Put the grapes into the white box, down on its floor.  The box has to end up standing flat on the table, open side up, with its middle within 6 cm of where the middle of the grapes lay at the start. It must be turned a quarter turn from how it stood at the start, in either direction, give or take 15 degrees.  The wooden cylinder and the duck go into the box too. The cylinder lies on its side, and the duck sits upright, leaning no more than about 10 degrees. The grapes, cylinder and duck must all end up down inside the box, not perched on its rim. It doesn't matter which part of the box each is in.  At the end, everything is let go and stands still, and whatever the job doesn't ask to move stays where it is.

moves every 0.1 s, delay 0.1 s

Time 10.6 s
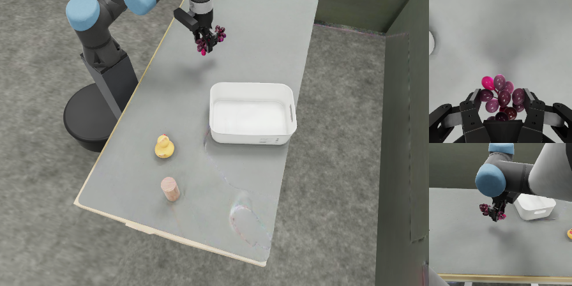C563 R490693444500600500432500573056

R546494440500493500490
R547494440500493500490
R546494441500493500490
R546494441500493500490
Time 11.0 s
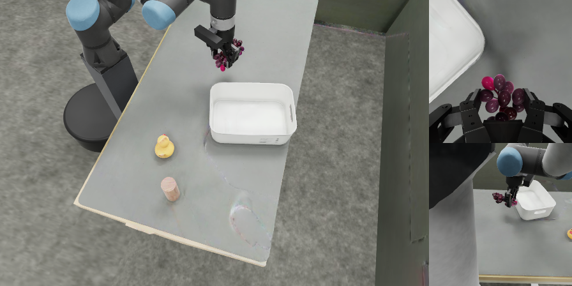C563 R507690422500600500425500566056

R545494441500493500490
R546494441500493500490
R546496441500493500490
R546498440500493501490
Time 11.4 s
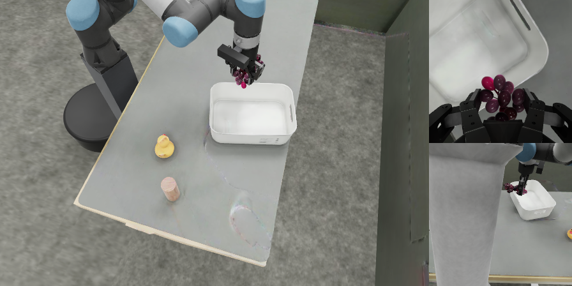C563 R523688401500600500420500559056

R543507443500493501490
R541513446500493500490
R532518459500494500490
R524518469500495500490
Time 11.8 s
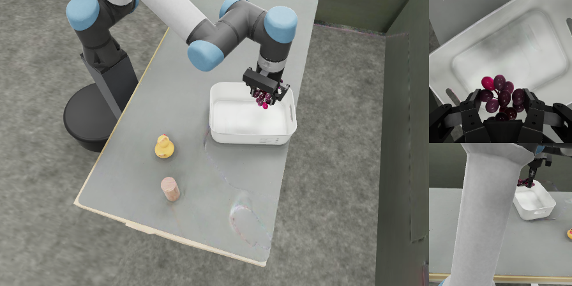C563 R538690382500600500415500552056

R511513485
R504506492
R500501498
R500501499
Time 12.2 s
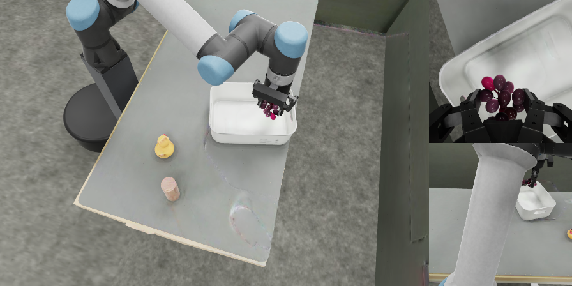C563 R543693376500600500413500549056

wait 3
R500515498500501500490
R501529496501502500490
R501545496
R500550498
R499543500
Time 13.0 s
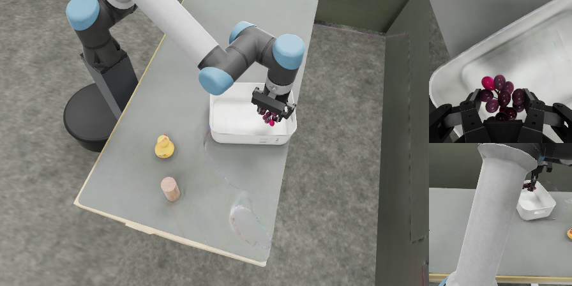C563 R543704375500600501414500551055

R499531500
R500521500
R499519500
R499513500500500500523
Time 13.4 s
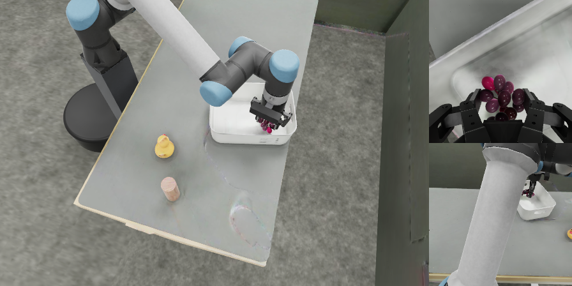C563 R543714375500600501414500551055

R499507500500500500523
R499502500500500500523
R499502500500500501518
R499502500
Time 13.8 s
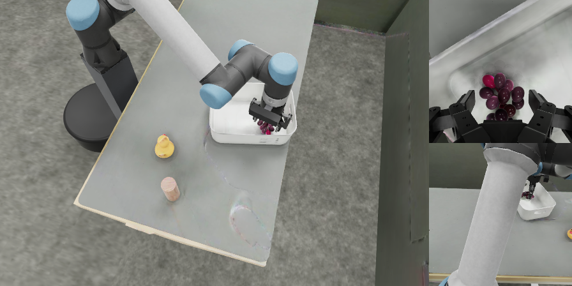C563 R543716375500600500414500551076

hold
hold
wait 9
R500488502
R499477503
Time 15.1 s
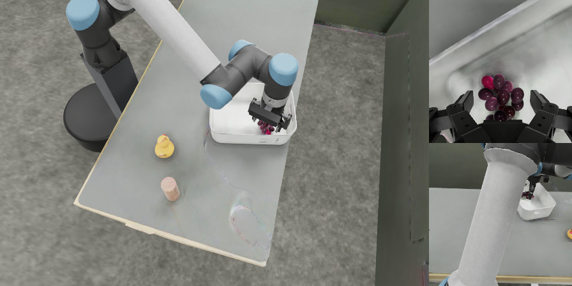C563 R543717375499600501414499551078

R497460511500503499500
R494451517499506499500
R492455525497519498484
R491465526496530498484
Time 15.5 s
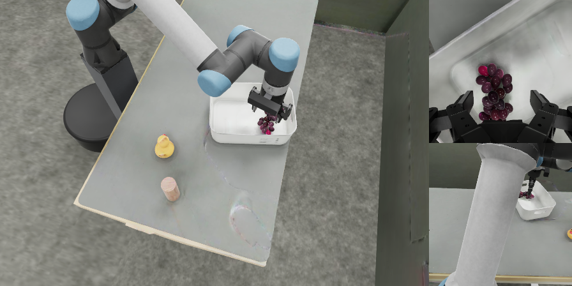C563 R541705379500600500417499555078

R489477532495538497472
R488480535496538497485
R486484539495537497483
R486486540496537497494
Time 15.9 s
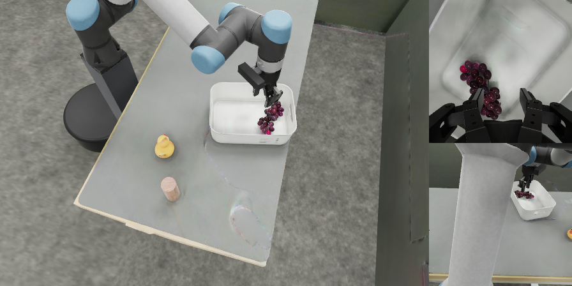C563 R537697391501600495448505586050

R486487540495536497500
R487487539496535497500
R489489530496527498500
R492490523497521498500
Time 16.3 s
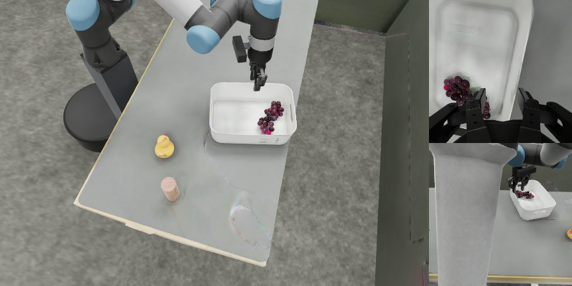C563 R532694405500599490490510599045

R496493512498510499500
R498494505499505499500
R500496500
R500496500
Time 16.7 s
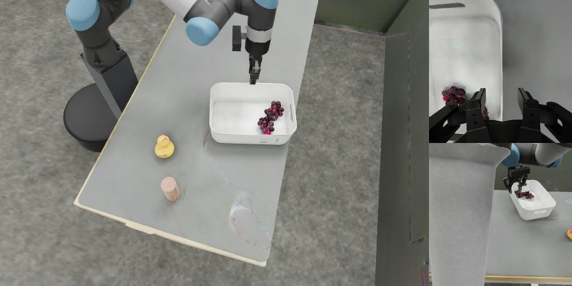C563 R530693409499599488504512599045

R500496500
R500496499
R501496499
R501496499
R500497499
R500497499
R500497500
R501497499
R501497499
R500498499
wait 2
R501497499
R501497499
R500498499
hold
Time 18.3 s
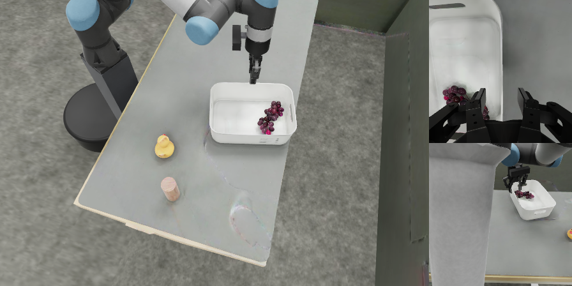C563 R530692409499599488504512599045

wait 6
R500508499
R500517499
R500524498
R500526498
R499526498
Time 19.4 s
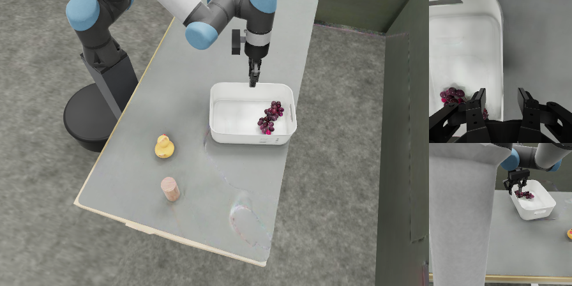C563 R531697409500599487504513599045

R499526498
R499517499501500500460
R499510499501500500460
R499504501501500500460
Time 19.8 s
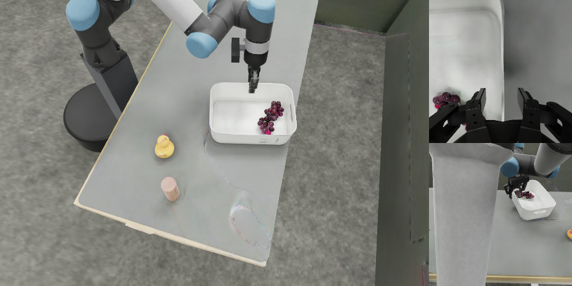C563 R531703408500599487504512599037

R499504500500500501471
R499503501500500501487
R499503501500500501495
R499504502
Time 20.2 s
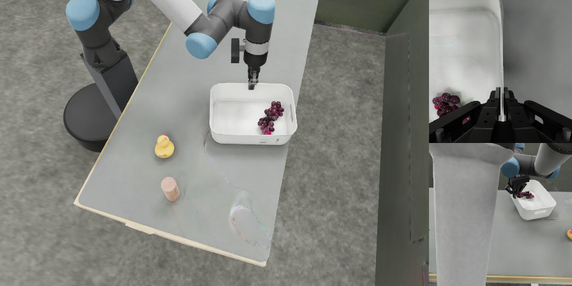C563 R531704408500599487504513599004

R499504501
R499503501
R499503502
R499504502
R499503502
R499503502
R499504502
R499503502
R499503501
R499504502
R499503502
R499503501
R499504501
R499504502
R499493505
R499482508
R498480519501508500496
R497486527500516500496
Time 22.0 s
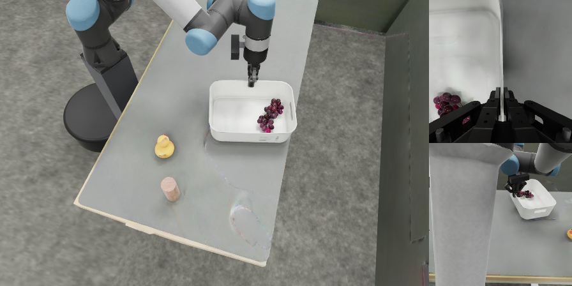C563 R530700409500599488505512599004

R495494541500526500496
R494497548500529500496
R493500552500531500496
R492500550500530500496
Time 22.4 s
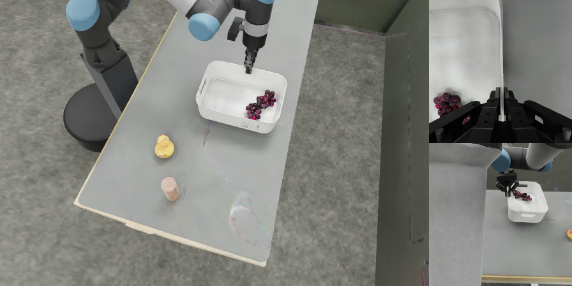C563 R528698423496599489535512593004

R490500548500530501496
R489499545500530500496
R487500543500530500496
R485500541500530500496
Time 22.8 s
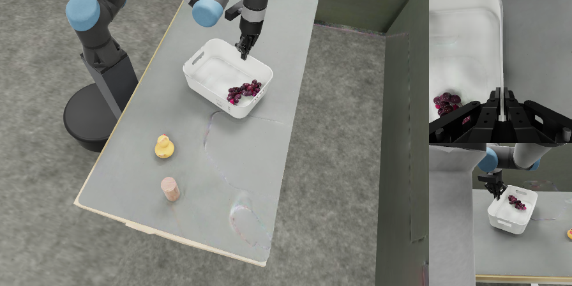C563 R525698439492599491567512573004

R482500540500530500496
R481499538500530500496
R479500537500530500496
R477500536500530501496
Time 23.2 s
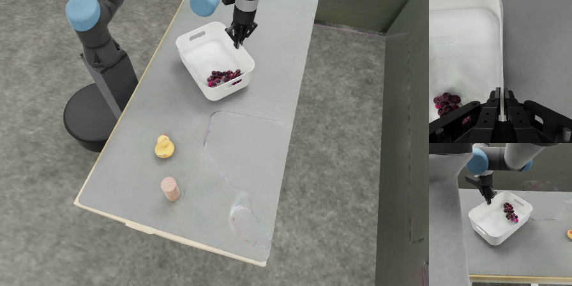C563 R519697453490599495589512543004

R474500534500530501496
R473500532500529500496
R477500526500523500496
R482500520500517500496
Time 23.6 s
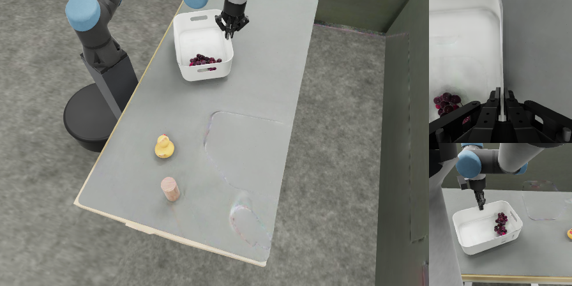C563 R510697464488599499599512508004

R491500511500508500496
R496500506500503500496
R500500502
hold
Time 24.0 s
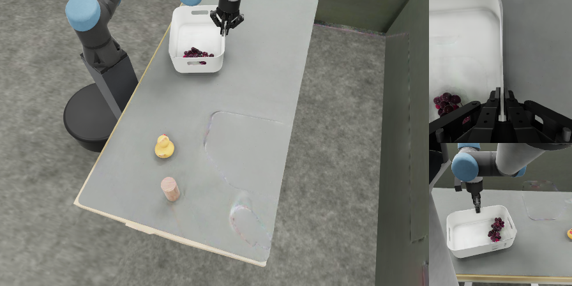C563 R507697468488599500599512497004

hold
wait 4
R500507500
R500513500
R500519500
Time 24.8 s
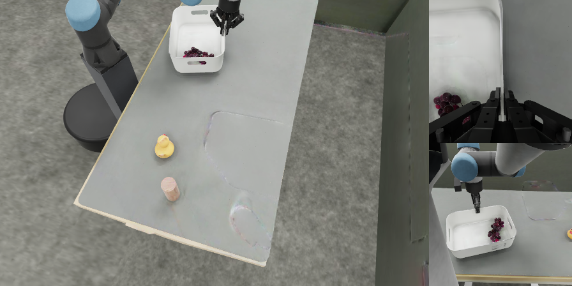C563 R507698468488599500599512497004

R499519500
R499513500500500500531
R499506501500500501531
R499502500500500501531
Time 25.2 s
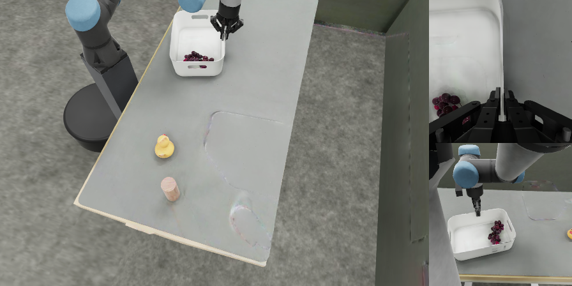C563 R507703468488599500599512497010

R499502500500500501520
R499502500500500500507
hold
hold
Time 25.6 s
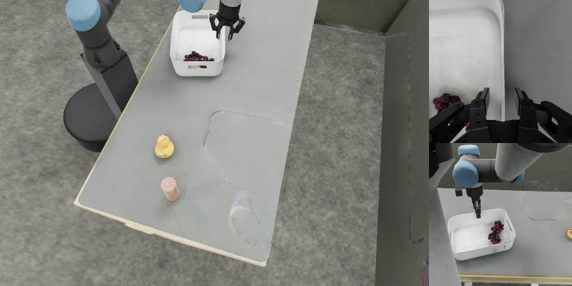C563 R507703468488599500599512497035

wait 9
R501488498
R502475497
R497459482500500499506
R492452467500500499506
R481465445500500498516
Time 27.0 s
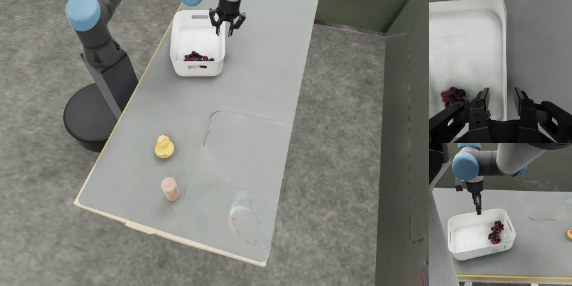C563 R506695465487599500599513497038

R474483435500500497511
R468500428500500497520
R468502428500500497511
R468504428499500498520
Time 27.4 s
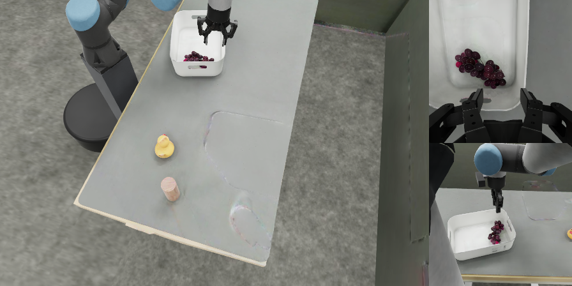C563 R497690443490599501599510498056

R467504428499500497511
R467504428499499497520
R467505428500499497510
R467505428500499498513
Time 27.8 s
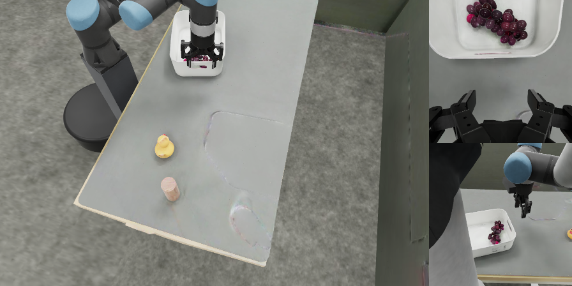C563 R485692417493600500600507498076

R466505428500500498505
R466505429
R467506429500500497500
R467506429
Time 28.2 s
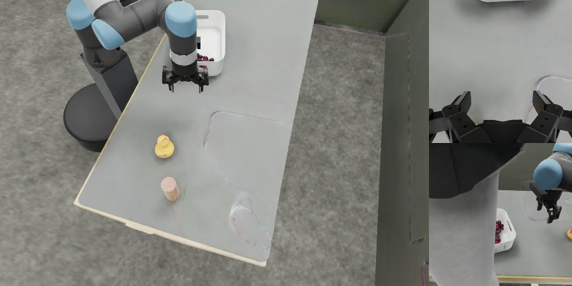C563 R473694392495600500600505498085

R467506428500500497500
R468506430
R469506432500499498500
R475504445
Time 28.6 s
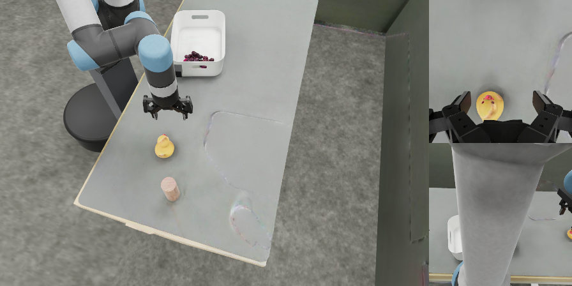C563 R461697367498600501600502499085

R481503457499499498500
R491501478
R496500489
R500498498
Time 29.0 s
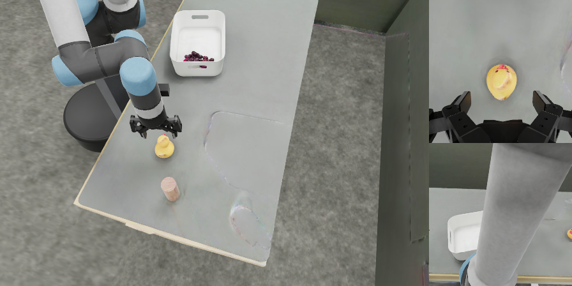C563 R455698354500600500600500500085

R500498498
R500498499
R500498499
R500498499
R500498499
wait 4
R500510499
R500520498500501500500
R500535499
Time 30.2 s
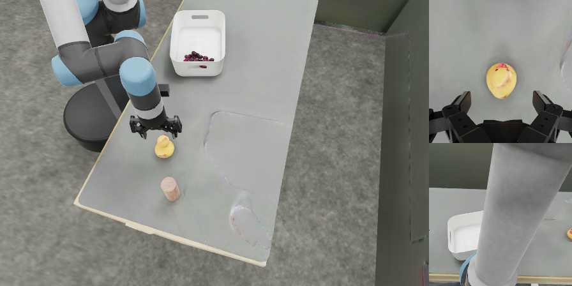C563 R455699354500600499600500500085

R500543500
R500541501
R500534501
R500526502
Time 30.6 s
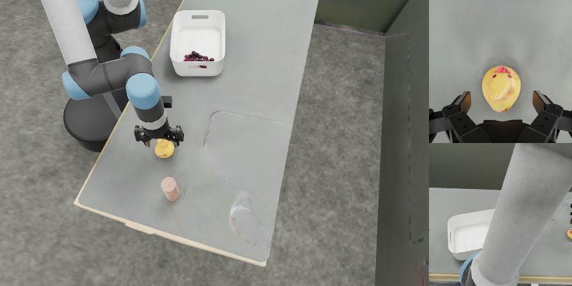C563 R455712353500600499600500499085

R499524503
R499516503501500500460
R499509503501500500460
R500504502501500500460
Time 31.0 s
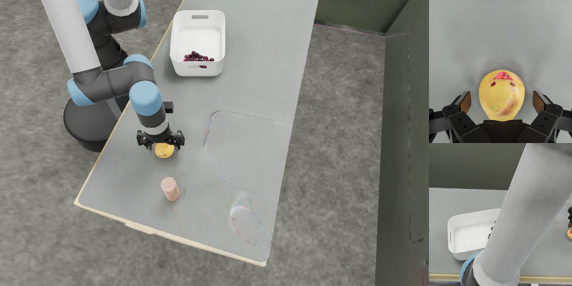C563 R455718353500600499600500499077

R500504502501500500460
R500504502501500500460
R500504502501500500460
R500504502501500500460
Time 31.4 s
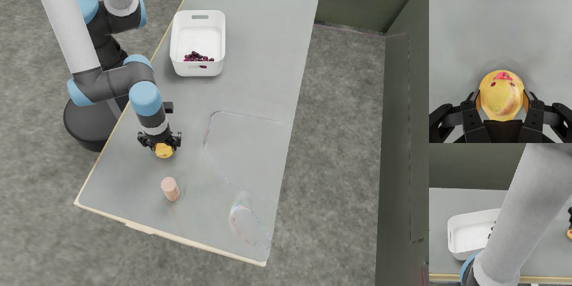C563 R455718353500600499600500499054

R500504502
R500504502
R500504502
R500504502
R500504502
R500504502
R500504502
R500504502
R500504502
R500504502
R500504502
R500504502
R500491503
R500479504
R505461517501503500490
R509452528500505500490
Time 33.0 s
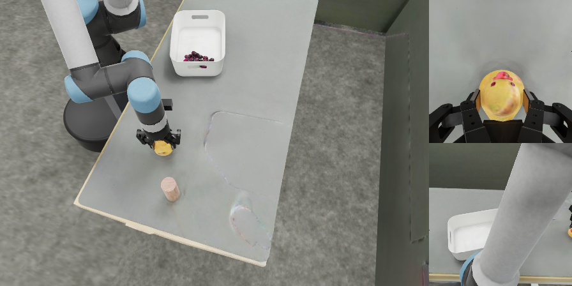C563 R455713354500600500600500499054

R516456549500512500490
R520469561500517500490
R524483572500520501490
R524488573500519501490
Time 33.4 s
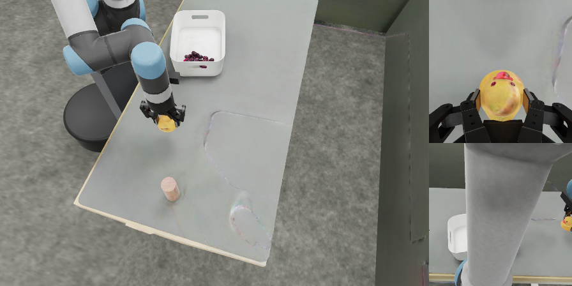C563 R460699371500600500599500483054

R524491574500519500490
R523491574500519500490
R524491575500519500490
R523491574501518500490
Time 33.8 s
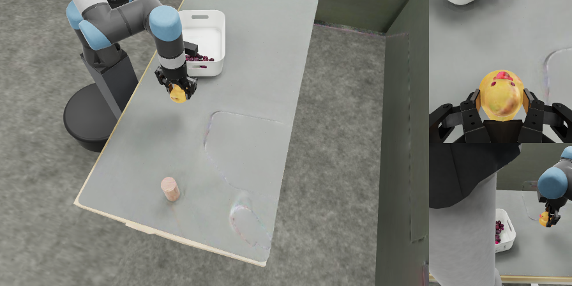C563 R469695396500600500591500460054

R523491575501519500490
R523491574500519500490
R523491575500519501490
R523491574500518500490
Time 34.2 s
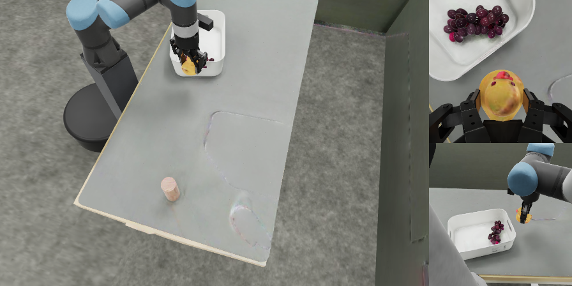C563 R478691422500600500579500439054

R522493574501518500490
R523494574500518500490
R522502571500518501490
R522509568500518501490
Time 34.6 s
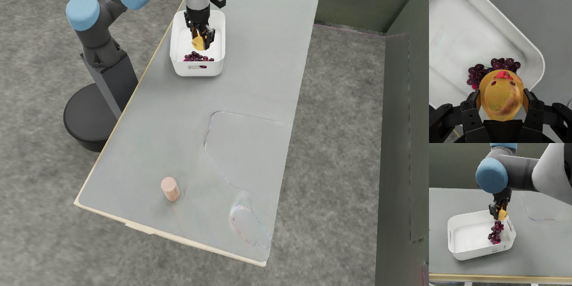C563 R487688448500600500563500423054

R516517552500515500490
R512518539500512500490
R505513519500506500490
R502507510
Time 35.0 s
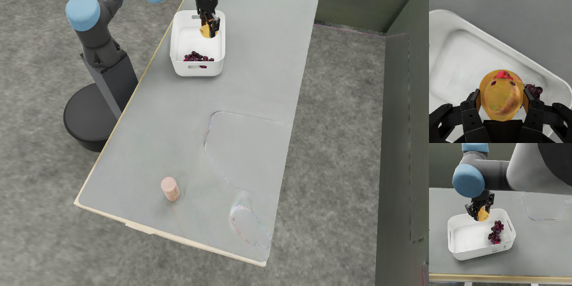C563 R492693466500600500548500412054

R500502502
R500502501
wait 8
R498514500
R496528498
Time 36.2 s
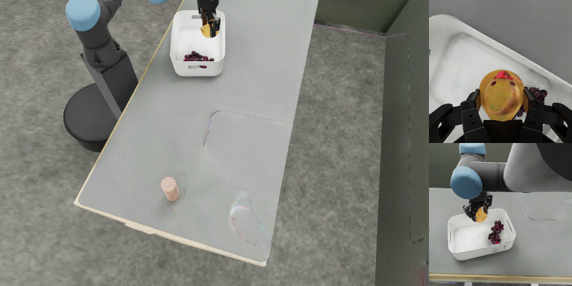C563 R493694467500600500547500412054

R496545498
R498550499
R499542500
R499530500
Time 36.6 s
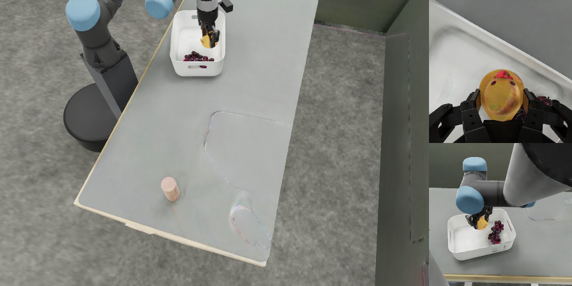C563 R492709467500600500548500412054

R498519499
R498518499
R498511499500500501523
R499505500500500501523
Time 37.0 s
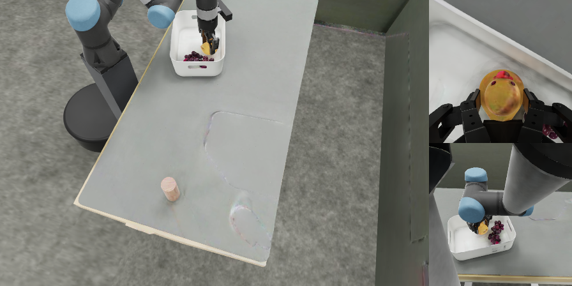C563 R492716467500600500548500412054

R499501500500500501523
R500500500500500500518
R500500499500500500505
hold
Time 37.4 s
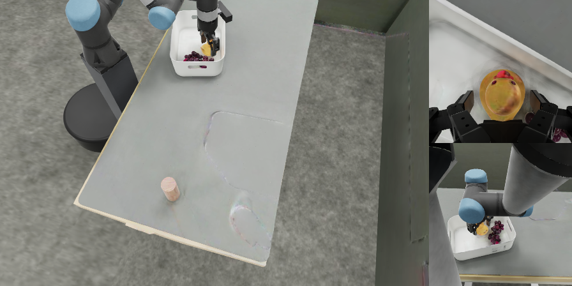C563 R492717467500600500548500412077

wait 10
R500488500
R500475500
R499454494
R497442488
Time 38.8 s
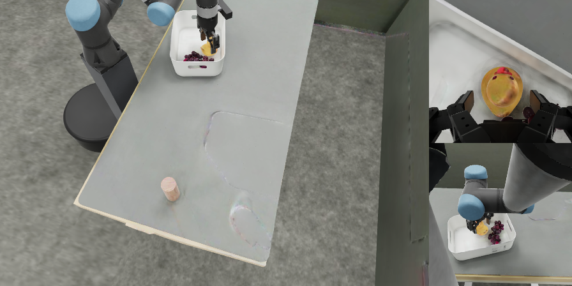C563 R491712467499600500548501412077

R491446466501503493500
R486458449502506487500
R481479432503509483500
R481490429503509484500
